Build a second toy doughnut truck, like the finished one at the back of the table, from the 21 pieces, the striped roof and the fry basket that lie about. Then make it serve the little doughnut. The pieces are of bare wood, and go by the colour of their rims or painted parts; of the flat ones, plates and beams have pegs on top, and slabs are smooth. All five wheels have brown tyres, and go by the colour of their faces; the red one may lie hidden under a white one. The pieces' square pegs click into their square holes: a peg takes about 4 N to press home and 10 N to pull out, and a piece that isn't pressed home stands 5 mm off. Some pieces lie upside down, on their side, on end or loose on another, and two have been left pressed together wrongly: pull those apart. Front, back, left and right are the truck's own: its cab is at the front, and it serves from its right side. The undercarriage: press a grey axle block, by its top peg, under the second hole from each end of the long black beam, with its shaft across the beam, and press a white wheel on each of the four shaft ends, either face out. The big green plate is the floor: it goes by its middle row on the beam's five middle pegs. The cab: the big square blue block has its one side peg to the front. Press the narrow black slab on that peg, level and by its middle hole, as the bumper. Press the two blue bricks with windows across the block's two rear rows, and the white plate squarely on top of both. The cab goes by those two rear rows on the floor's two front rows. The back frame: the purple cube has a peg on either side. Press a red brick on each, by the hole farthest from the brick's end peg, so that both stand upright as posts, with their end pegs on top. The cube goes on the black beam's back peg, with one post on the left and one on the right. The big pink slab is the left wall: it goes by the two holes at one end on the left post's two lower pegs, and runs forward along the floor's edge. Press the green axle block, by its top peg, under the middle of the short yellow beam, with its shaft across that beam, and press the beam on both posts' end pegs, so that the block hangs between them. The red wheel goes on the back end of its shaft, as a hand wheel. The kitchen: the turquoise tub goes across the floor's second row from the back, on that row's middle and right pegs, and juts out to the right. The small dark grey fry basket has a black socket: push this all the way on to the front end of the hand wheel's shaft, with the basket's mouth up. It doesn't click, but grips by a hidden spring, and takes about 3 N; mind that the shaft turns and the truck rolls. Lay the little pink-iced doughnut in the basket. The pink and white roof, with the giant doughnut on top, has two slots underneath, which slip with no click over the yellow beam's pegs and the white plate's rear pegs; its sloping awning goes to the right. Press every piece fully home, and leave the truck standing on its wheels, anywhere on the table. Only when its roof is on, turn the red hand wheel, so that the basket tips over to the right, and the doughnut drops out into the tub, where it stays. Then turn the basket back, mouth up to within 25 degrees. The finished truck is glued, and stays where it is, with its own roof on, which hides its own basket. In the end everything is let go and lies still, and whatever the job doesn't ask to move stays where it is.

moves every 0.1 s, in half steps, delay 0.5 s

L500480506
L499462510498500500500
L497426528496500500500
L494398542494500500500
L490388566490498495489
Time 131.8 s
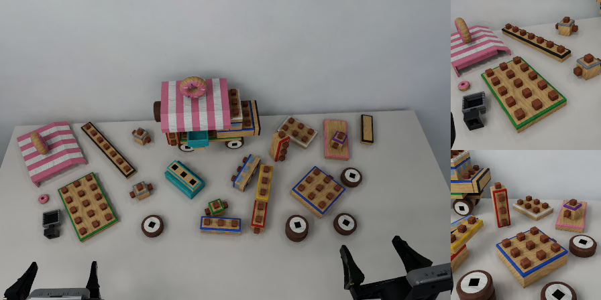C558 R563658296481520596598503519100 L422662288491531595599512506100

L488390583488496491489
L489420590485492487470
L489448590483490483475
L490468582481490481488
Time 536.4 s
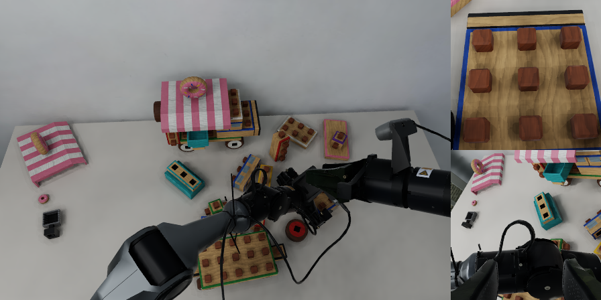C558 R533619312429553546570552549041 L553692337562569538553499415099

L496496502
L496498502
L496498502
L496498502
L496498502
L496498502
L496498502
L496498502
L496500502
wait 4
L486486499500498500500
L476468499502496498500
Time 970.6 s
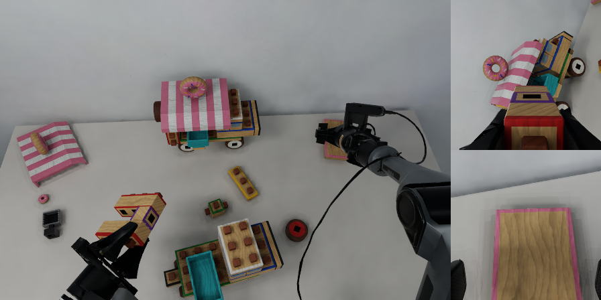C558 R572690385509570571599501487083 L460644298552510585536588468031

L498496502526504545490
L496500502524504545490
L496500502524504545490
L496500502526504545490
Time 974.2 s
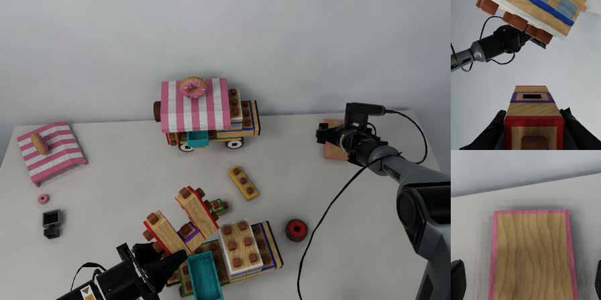C558 R572690385509569571599500488083 L479647290583514554446549569031

L500498506
L498498508
L498498508
L498498508
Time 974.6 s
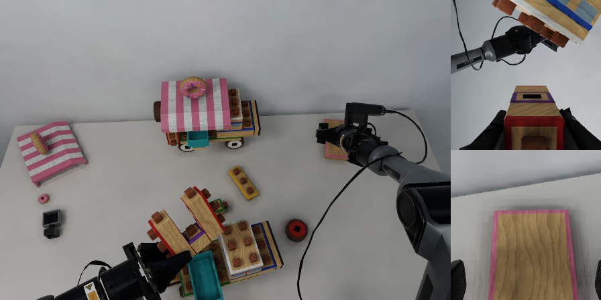C558 R572690385509569571599500488083 L482646289586512550452553570031

L498498508
L498498508
L498498508
L498498508
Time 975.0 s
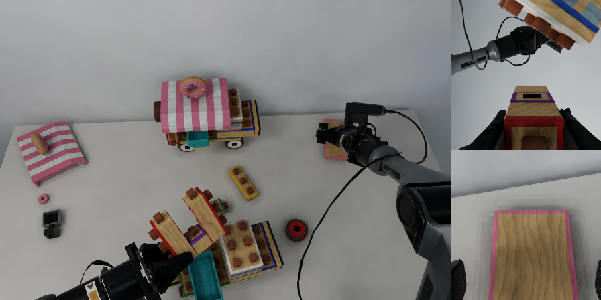C558 R572690385509569571599500488083 L482646289586511549453553570031

L500498508
L500498508
L498500508
L498500508
L498500506
L500498506
L500498506
L498500506
L498498506
L498498506
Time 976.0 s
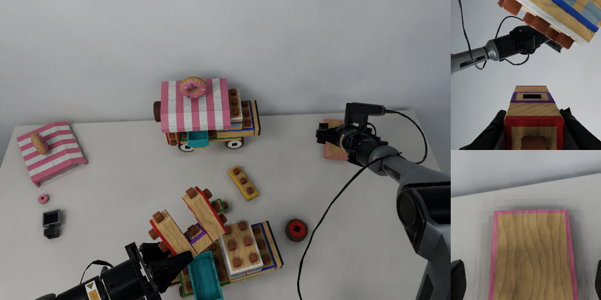C558 R572690385509569571599500488083 L482646290586511550453554570031

L500498506
L500500506
L500500506
L498500506
L498498506
L498498506
R502502504 L496496506502498502490
R502506508 L494492506504498506490
R505514516 L492492508504498508490
R507520520502500500500 L489492509504496508490
R507524520 L491496510502496506490
R505522522 L494498508502496504490
R503518520 L494500508
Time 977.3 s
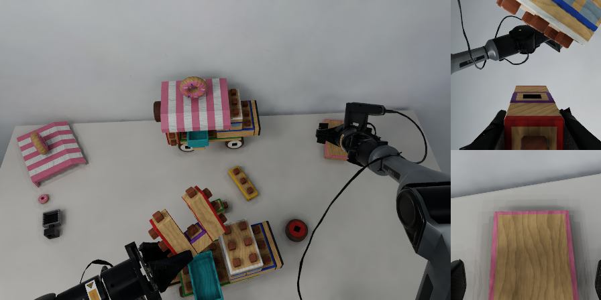C558 R572690386509569572599500488083 L482646290586512550452553570031

R501516516 L494500508
R501512512 L494500508
R502510508 L496500506
R500504504 L496500506
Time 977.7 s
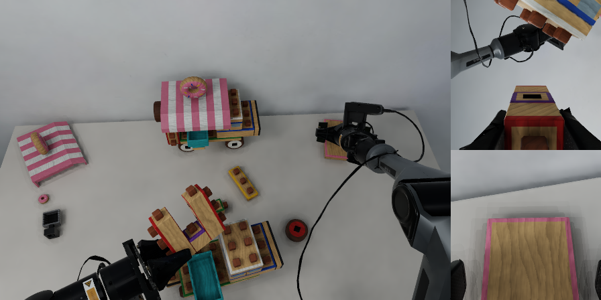C558 R573694389509569572599500487083 L481645290586513549451551571031

R500502502 L496498506
R500500502500500502460 L496498506
R500500502500500502460 L496500506
R500500500500500502460 L496500506
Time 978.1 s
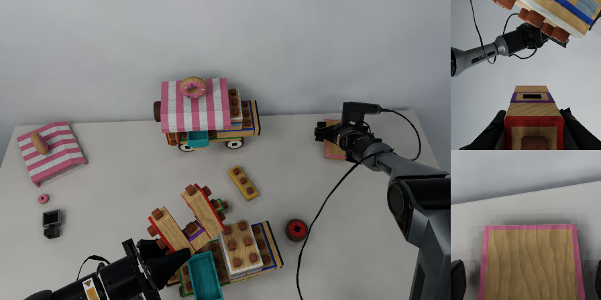C558 R573697391509569572599500488083 L481645291586513550451551571031

R500500500500500502460 L496498506
R500500500500500500460 L496498506
R500500500500500500460 L496500506
R502500500 L496500506
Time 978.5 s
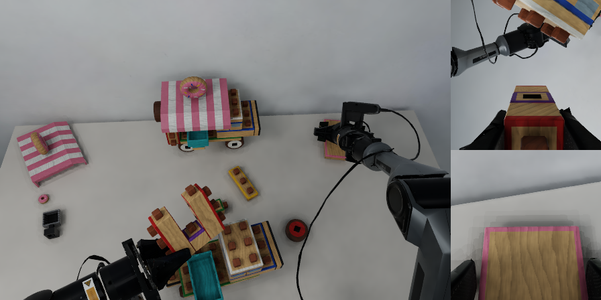C558 R573697392508569572599500488063 L481645291586513550451551571031

R500502500 L496498506
L496498506
L496500506
R500490498 L496498506
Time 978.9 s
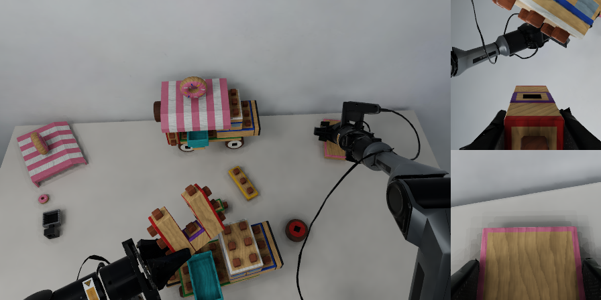C558 R573697392508569572599500488063 L481645291586513550451551571031

R498480498 L496498506
R498462494498502504490 L496500506
R496444492498504506490 L496500506
R490438467493514512490 L496500506
R485440443487524517490 L496500506
R485460449489520515490 L496498506
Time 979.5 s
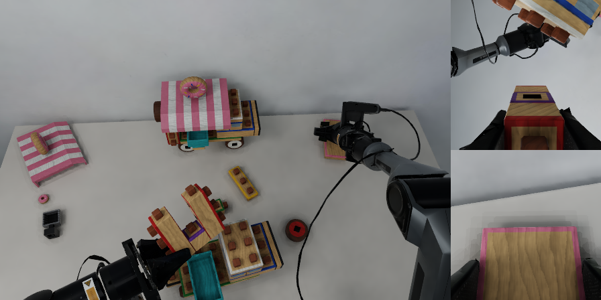C558 R573697391508569572599500489063 L481645291586513550451551571031

R471478438483516517490 L496498506
R462486430481514521490 L496498504
R463488434481512519490 L498500504
R456486432481510523490
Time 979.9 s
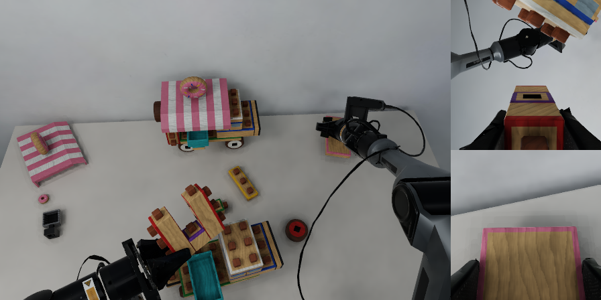C558 R573688388510572569598505480063 L481645291586513550451551571031

R450486427481508523490
R448486427481506523490
R442486427481504525490
R438484429481502527490
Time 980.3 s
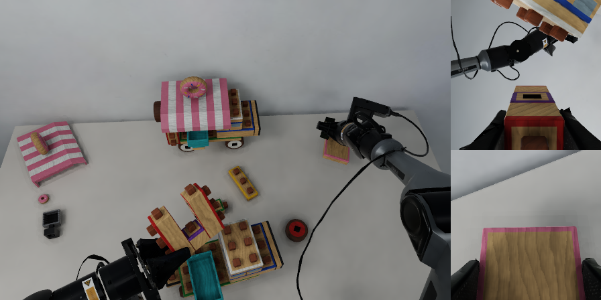C558 R569685379509579561594513469063 L481645291585514550450550571031

R436484428481500527490
R432482428480498529490
R430482426480496529490
R430480428482496529490
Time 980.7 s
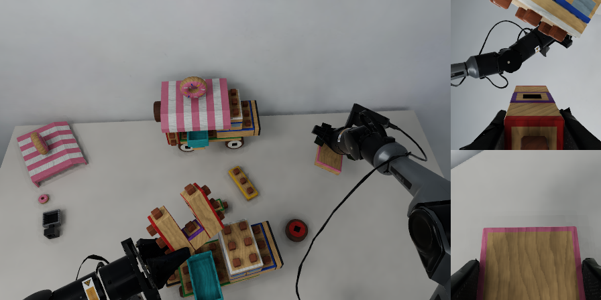C558 R562682369502585553590522462063 L481645291585514551450550571031

R428476428482494529490
R428474428484492529490
R426472430484490531490
R426468430486490531490
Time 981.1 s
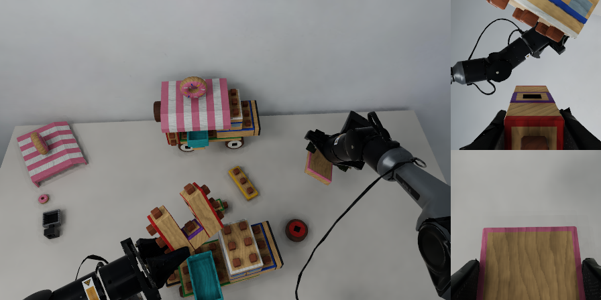C558 R552679358487589543585532458063 L480645291585514551449550570031

R426466432486488531490
R426464432486488531490
R428460432488488531490
R428458432488488531490
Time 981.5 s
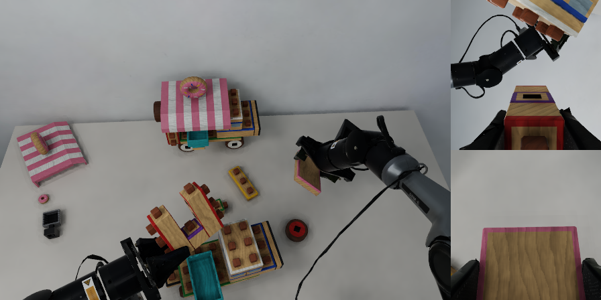C558 R543675349474589537580541457063 L480645291585514551449550570031

R430456432490486532490
R431452434492486534490
R433448434492484534490
R435448436492486534490
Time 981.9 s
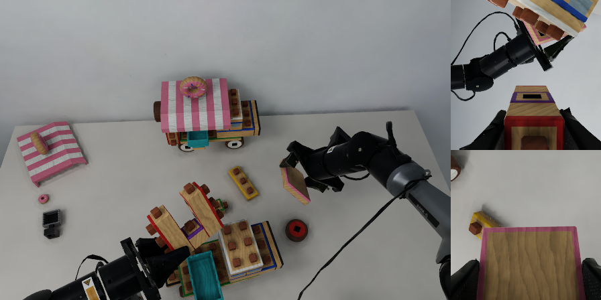C558 R532669340458586529574551457063 L480645291585514551449550570031

R437444435494484534490
R440440433494484536490
R443440435494484534490
R445436437496484536490
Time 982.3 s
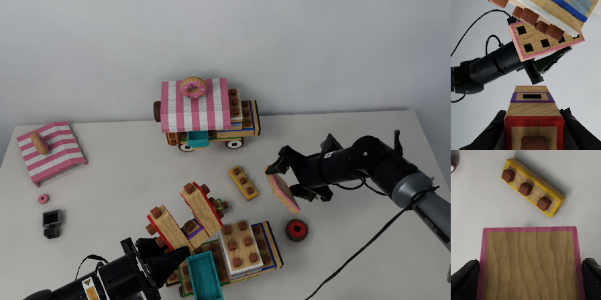C558 R522660331441577524566563459063 L480645291585514551449550570031

R447432437498484536490
R451434439498484534490
R457438444498484532490
R463446448499486528490
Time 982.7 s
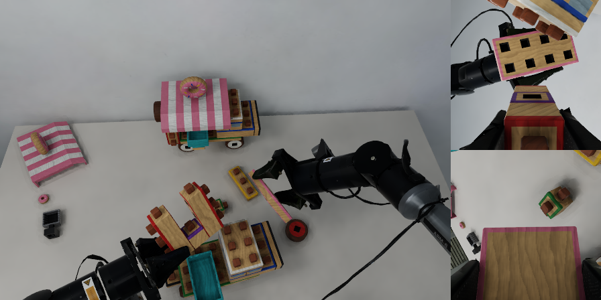C558 R513651323427566518556573461063 L480645291585514551449550570031

R468452454499488524490
R474460459501490520490
R482470467501492516490
R482478471499494512490
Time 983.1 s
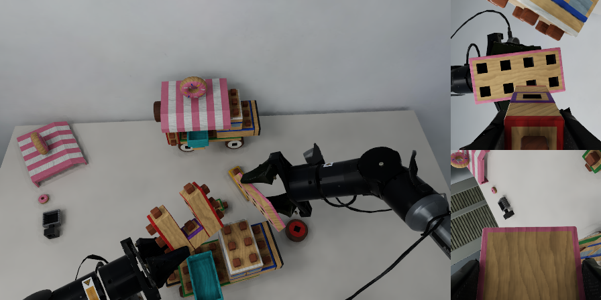C558 R508643316417555513547580463063 L480645291585514551449550570031

R482484471499494510490
R480486471500494508490
R481488473500494508490
R485490479500496506490
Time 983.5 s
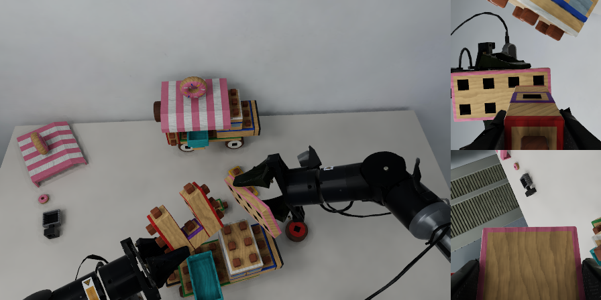C558 R504636312412546511540585465063 L480645291585514551449550570031

R485492483
R483494483
R487494485
R493494490
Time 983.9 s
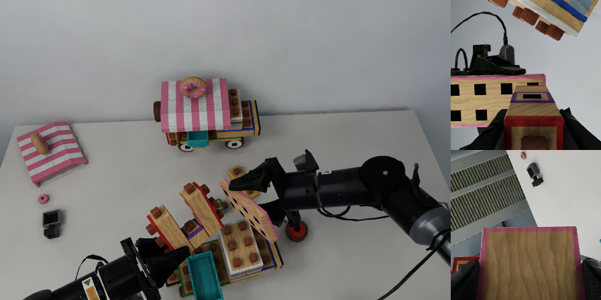C558 R502635309410544508538586465063 L480645291585514551449550570031

R494494492
R496494494
R496494494
R496494494
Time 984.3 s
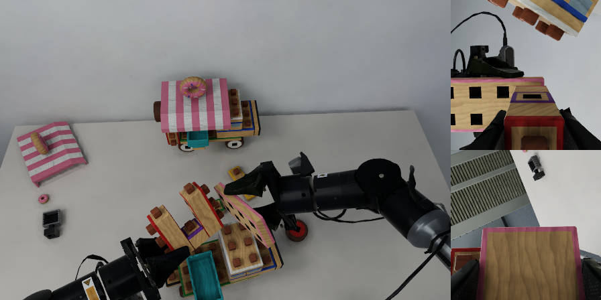C558 R500635307410543508539586466063 L480645291585514551449550570031

R496494494
R496494494
R496496494
R498498496
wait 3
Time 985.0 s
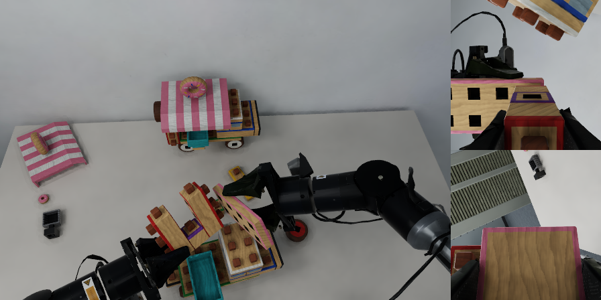C558 R500635307410543508538586466063 L480645291585514551449550570031

R496500500
R494500498
R492500500
R492502500502500500490
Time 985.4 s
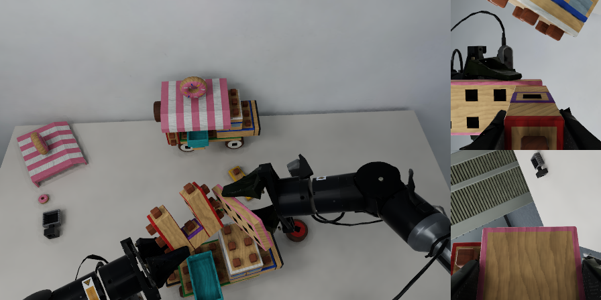C558 R500634306410542508537586466063 L480645291585514551449550570031

R494502500
hold
hold
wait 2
R500502502
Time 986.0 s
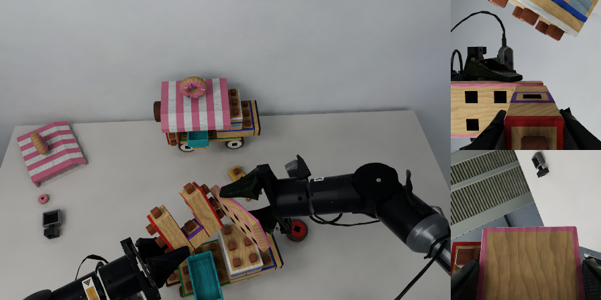C558 R498634306409542508537587466063 L480645291585514551449550570031

hold
hold
hold
hold
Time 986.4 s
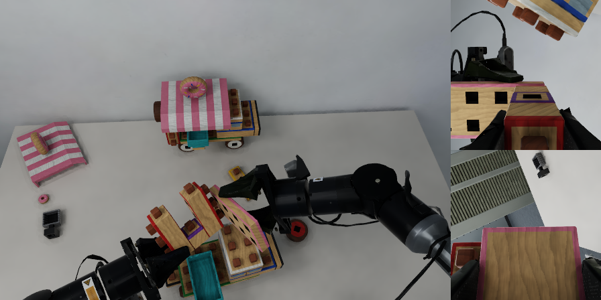C558 R498634306409542508537587466063 L480645291585514551449550570031

hold
R498502500
hold
R496502498
R496502496500498500490
R496502496
R496502496
R496502494
R494502494500496500490
R494502494
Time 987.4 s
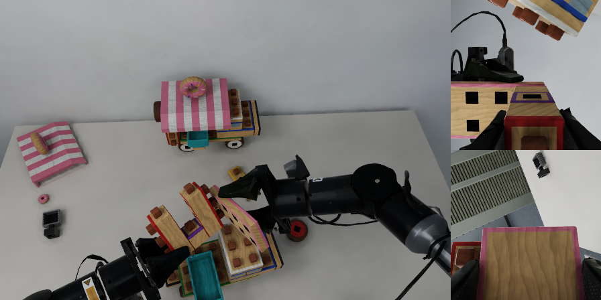C558 R498634306409542508537587467063 L480645291585514551449550570031

R494500492
R494500492
R494500492
R496500494
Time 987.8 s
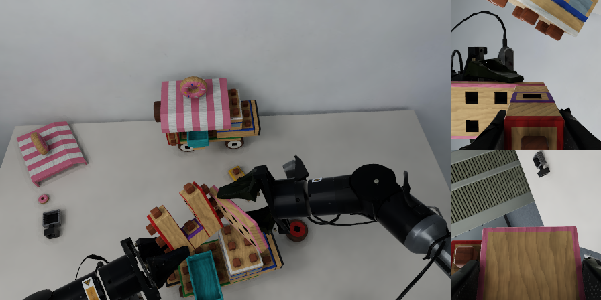C558 R498635306409542508537587468063 L480645291585514551449550570031

R498500494
R498500494
R498500496
R498500496
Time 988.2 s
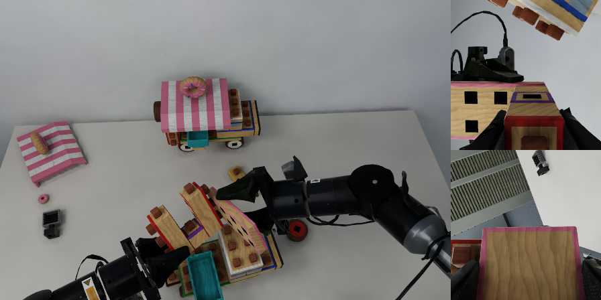C558 R497635305409542507537587468063 L480645291585514551449550570031

R498500494
R498500496
R498500496
R498500494
R498500494
R498500496
R498500496
R498500496
R498500496
R498500496
R498500496
R498500496
R498500496
R500500496
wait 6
R495500488496496500490 L500498500
R491500479494496500490 L500496502
R486500459492488502490 L502490504
R481498441490478503490 L502486506502500498490
R478496421488470505490 L504480508506500498490
R475494403486464505490 L504476508506500496490
R474492388484458507490 L503474510508500496490
R474492378482454507490 L503470514508500494490
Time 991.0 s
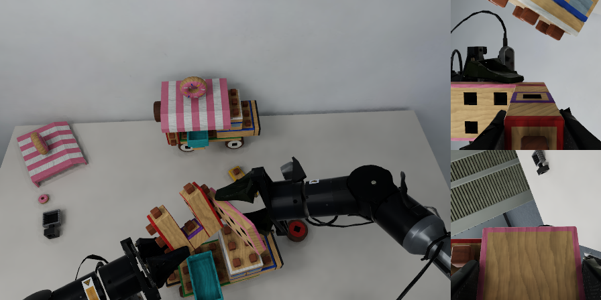C558 R497635305409542507537587466063 L480645291585514551449550570031

R476492381484454507490 L503472514508500496490
R478492385484454507490 L503472512508500496490
R478492385484454507490 L503470512508500494490
R476492383484454507490 L503472512508500494490
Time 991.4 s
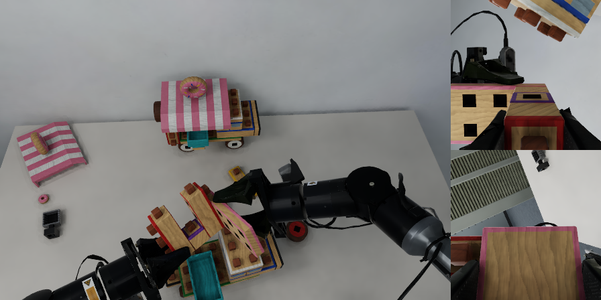C558 R496635304409541506537586466063 L481645291585514551450550570031

R479494403488462505490 L501476510506500496490
R484496423492470504490 L502480508506500496490
R485498441494478502490 L500486508504500498490
R486498453496482502490 L500488506
R486498457496484502490 L502490506
R490500467498488500490 L502492504502500498490
R491500474500490500490 L500494502
R493500480500492500490 L500494504
R493500484500494500490 L500496504
R495500490502496498490 L500498502500500500490
R496502496502500498490
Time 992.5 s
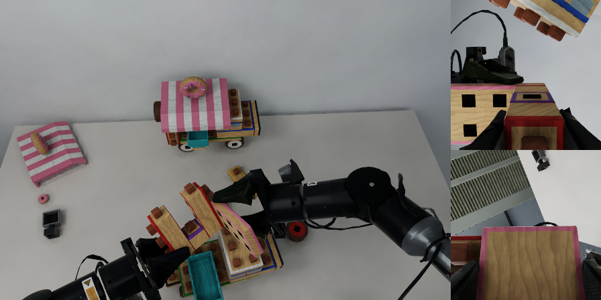C558 R496635304409541506537586466063 L480645291585514551449550570031

R498500500504502498490 L500500500
R498500500
hold
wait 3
R500502500502500498514
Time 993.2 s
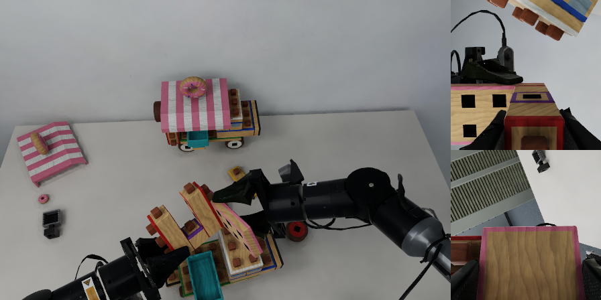C558 R496635304409541507537586466063 L480645291585515551449550570031

R500502500502500498511
R500502498502498500509
R504500504
R506500508
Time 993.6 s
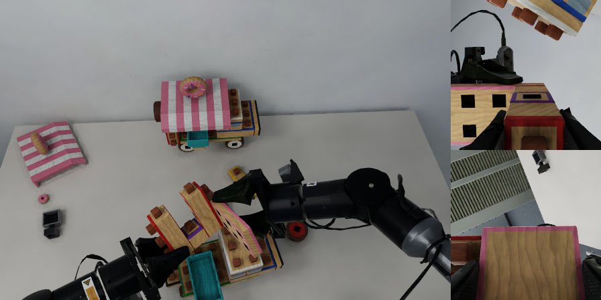C558 R496635304409541508537587466063 L480645292585515551449550570031

R506500508
R506500508
R506500508
R506500508
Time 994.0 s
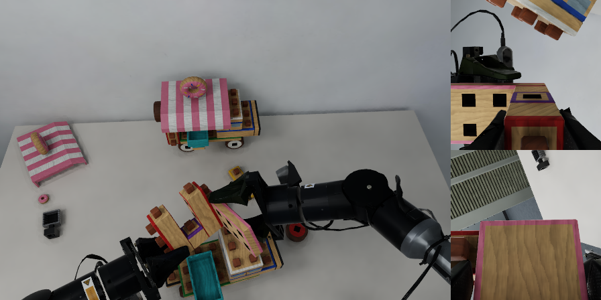C558 R495635303409542506537587467073 L480645292585515551449550570031

R504500506
R512498505
R518496505498502500500
R526490501
R534488498
R534488496
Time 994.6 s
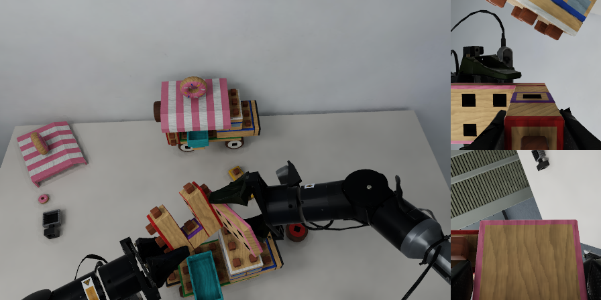C558 R495635303409542506537587468073 L480645292585515551449550570031

R532490496
R524494495
R518496495
R512498497 L494500502504494504490
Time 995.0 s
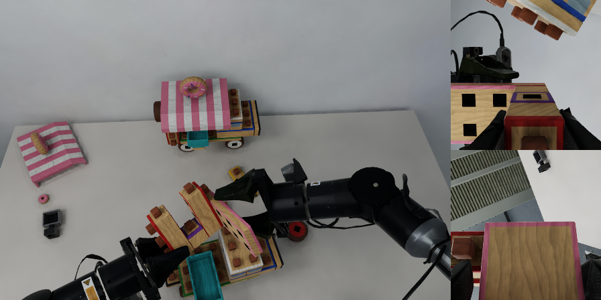C558 R498633304409541507537587467073 L480645292585515551449550570031

R506502498 L488498503507490510490
R504502498 L474496507515480517490
L461494512521472523490
L449496513523466527490
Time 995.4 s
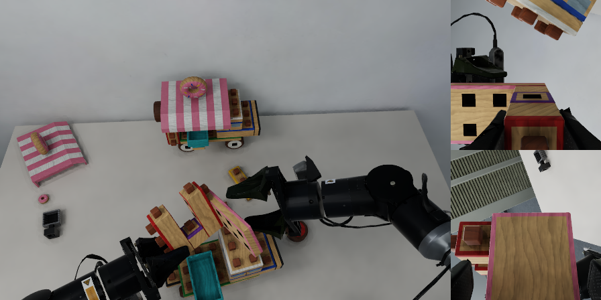C558 R503631303409541507537587468073 L480645292585514551449549570031

L441498517521464527490
L435502519516460529490
L431504520514460531490
L435504521510462533490
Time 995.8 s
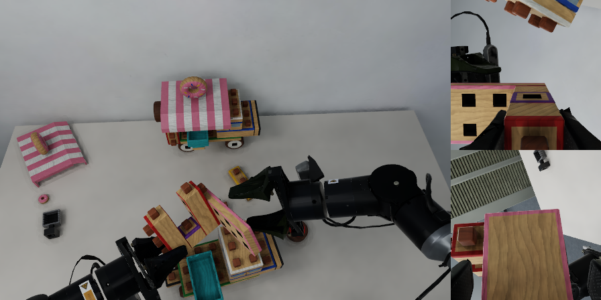C558 R503631303409541507537587468073 L478643292580515558441541570031

L441500523508466530490
L430500530504462528490
L418506538501456524490
L434506529501464516490
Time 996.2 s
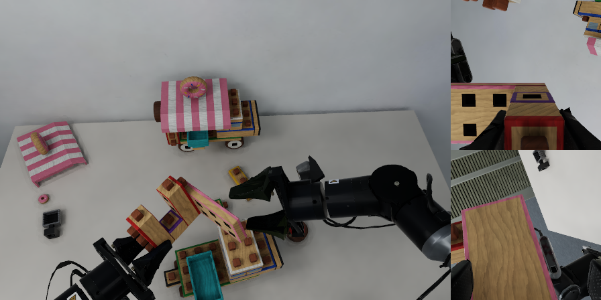C558 R503631303409541507537587467073 L468642294564519575423522560031

R500500504506498498494 L428506526501464516490
R500498506512494497494 L419504526501460516490
R500496506512494497500 L431500522503466514490
R497492512524490495488 L447470519511470517490
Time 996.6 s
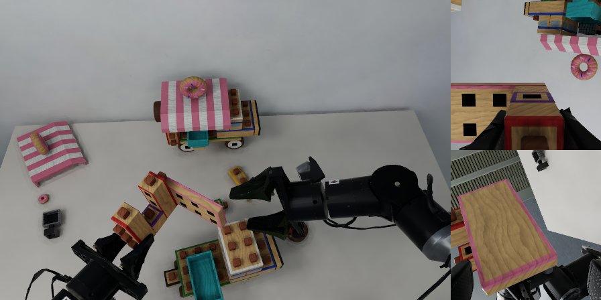C558 R503631303409541507537587467073 L460643298548525584412511547031

R497490520532486496488 L461440516519474519490
R497488524540482492482 L455414526525466523490
R497490526544480492487 L440404533527456525490
R497492524540482492481 L476434537517468525490
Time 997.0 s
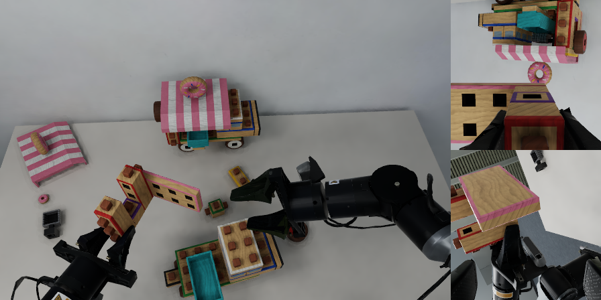C558 R503631303410543507539587471065 L450646301531531590405505531031

R497494522536484492487 L518462535509484524490
R497494520532486492494 L552482533503498524490
R497494520530486494500 L567498530499508522490
R497494520530486494500 L565506527499510520490
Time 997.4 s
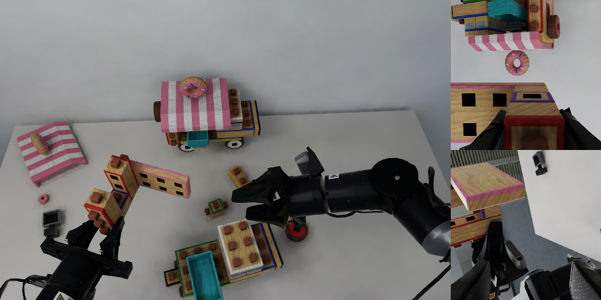C558 R503630305411544507543590489045 L447637304520526595403495522031

R497494520530484494500 L567514524497512518490
R497496516522488495500 L547506517499510512490
R497498518522488495500 L549508515499510512490
R499498520526488493500 L555516515499510514490
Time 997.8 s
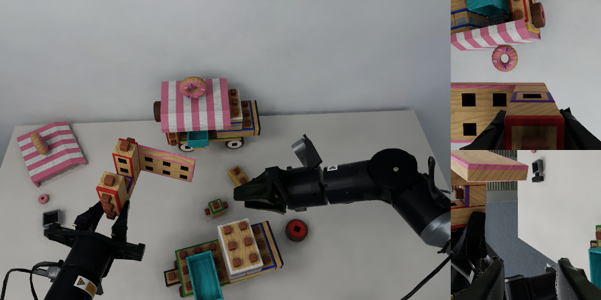C558 R503629307412546508547588509033 L454635308515530594403484520031

R499498522528488494500 L559520515497512514490
R501500526535484490500 L561524515497514514490
R500502530539482490500 L559526513497514514490
R500504532543480488500 L547518513499510512490
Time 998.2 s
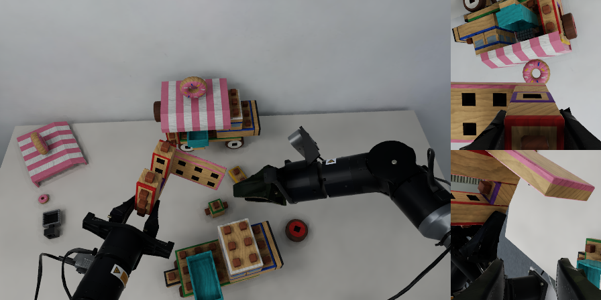C558 R503629309413548508548585523033 L465640310520537591407479529031

R502508534543480486500 L536512510501508510490
R502510536543480484500 L517500511504502508490
R504512538543480484500 L505492510508500506490
R504516540543480484500 L497486512508498504490
